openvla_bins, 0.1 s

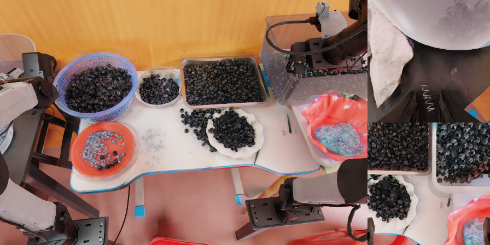R 306 -138 573, -7 9 99, 99 -9 7, 98. L -467 -61 736, -63 7 77, 49 -73 47, 22. Camera 708, 1 -53 -85

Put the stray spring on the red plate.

128 128 128 128 128 128 255 128 125 123 132 127 128 55
